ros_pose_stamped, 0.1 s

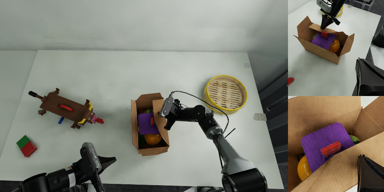R 344 -82 147, 26 64 -73, 93 -36 2, 0. L 117 97 313, 38 -70 -61, -87 -50 2, 0. Camera 62 -21 943, 42 2 -91, 2 -100 -2
right_pose: {position: {x: 0.3440, y: -0.0822, z: 0.1474}, orientation: {x: -0.765, y: -0.527, z: -0.310, w: 0.203}}
right_gripper: {position: 0.0000}
left_pose: {position: {x: 0.1172, y: 0.0970, z: 0.3130}, orientation: {x: 0.778, y: -0.446, z: 0.377, w: 0.231}}
left_gripper: {position: 0.0000}

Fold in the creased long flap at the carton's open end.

right_pose: {position: {x: 0.3411, y: -0.0746, z: 0.1317}, orientation: {x: -0.761, y: -0.531, z: -0.307, w: 0.212}}
left_pose: {position: {x: 0.1172, y: 0.0971, z: 0.3130}, orientation: {x: 0.778, y: -0.446, z: 0.377, w: 0.231}}
